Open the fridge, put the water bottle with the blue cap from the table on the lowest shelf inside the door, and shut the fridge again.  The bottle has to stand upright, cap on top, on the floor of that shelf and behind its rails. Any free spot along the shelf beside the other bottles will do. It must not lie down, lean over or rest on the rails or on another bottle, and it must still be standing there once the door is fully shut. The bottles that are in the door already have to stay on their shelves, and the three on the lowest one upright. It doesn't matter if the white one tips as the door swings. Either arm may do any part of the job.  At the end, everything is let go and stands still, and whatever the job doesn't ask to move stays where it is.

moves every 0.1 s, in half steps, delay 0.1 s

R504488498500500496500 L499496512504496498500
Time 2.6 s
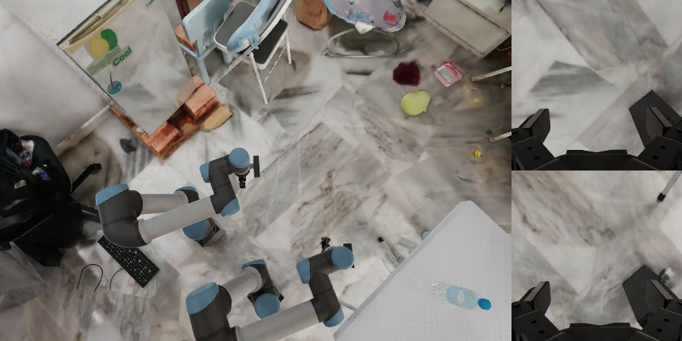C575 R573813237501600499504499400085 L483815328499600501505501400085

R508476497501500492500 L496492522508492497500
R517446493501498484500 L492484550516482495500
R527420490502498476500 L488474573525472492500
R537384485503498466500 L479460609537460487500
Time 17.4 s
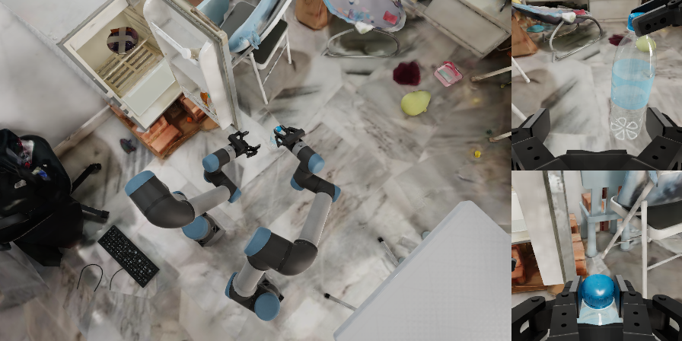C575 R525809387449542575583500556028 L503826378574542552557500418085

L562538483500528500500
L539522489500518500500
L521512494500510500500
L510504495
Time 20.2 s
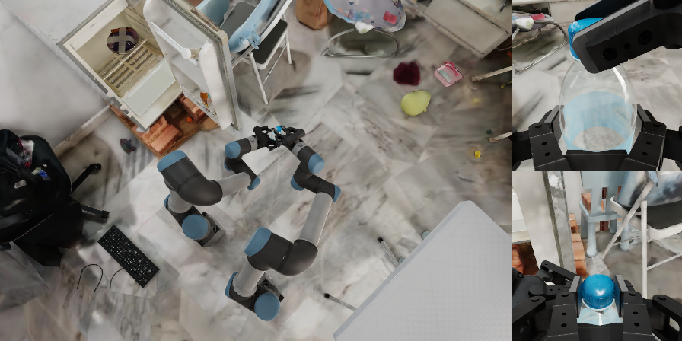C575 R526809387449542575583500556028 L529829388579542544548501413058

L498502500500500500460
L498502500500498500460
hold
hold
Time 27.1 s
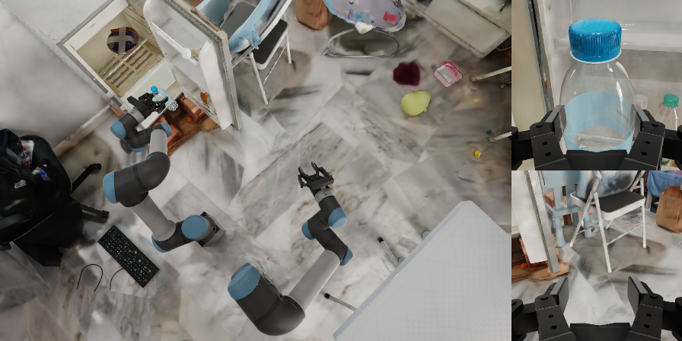C575 R555797335470542586595500533054 L377812436555526580583495445057

L500504500
hold
hold
hold
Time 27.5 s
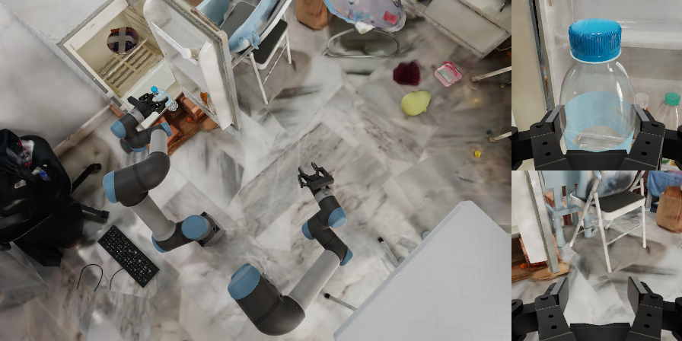C575 R555797335470542586595500533054 L377813436555526580583494445057

hold
L509500511502500498490
L516502525506500495490
L533506557511500489490
L549510584517500485490
L567514616522500480490
L581516637526500476490
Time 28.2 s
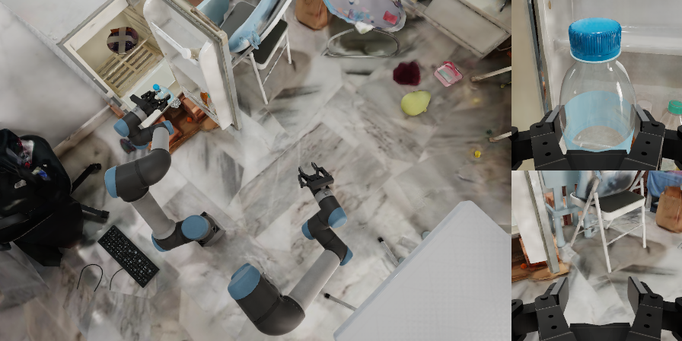C575 R556797335470542586595500533054 L381814443556520581583493445057

L588522646528500474490
L591524644528500474490
L580538621522500480490
L570550598515500485490
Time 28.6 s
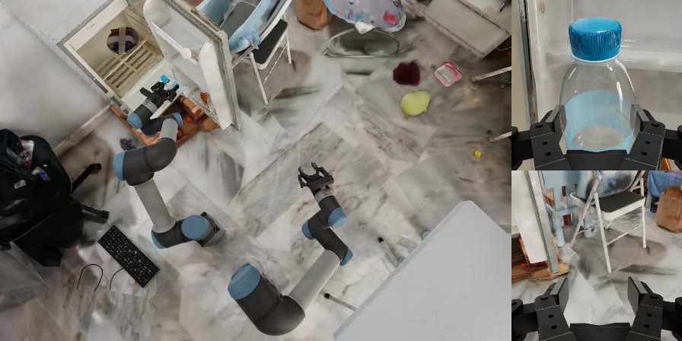C575 R556797335470542586595500533054 L392817462557504582582490444057

L558564573506500495490
L550574556500500500490
L544576546491500509490
L541576541485502517490
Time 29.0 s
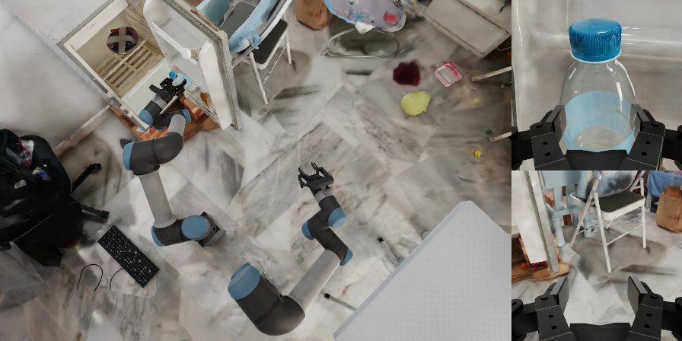C575 R556797335470542586595500533054 L398824469557502582582490444057

L543574542476502524490
L543572542469502530490
L543572540465502533490
L543568538465502535490
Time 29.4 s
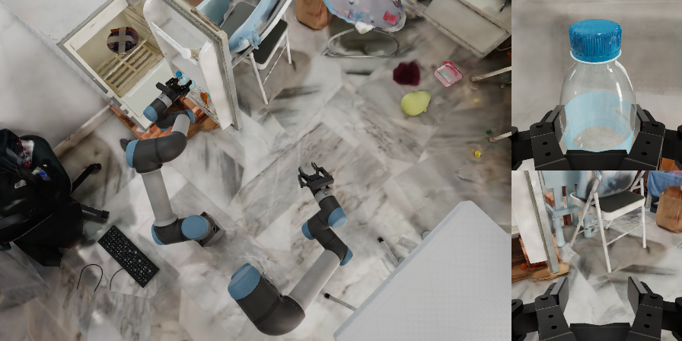C575 R556797335470542586595500533054 L402834475556516581583492445057

L540570531467502533490
L536570527469502532490
L528574520476502524490
L523576514482502519490
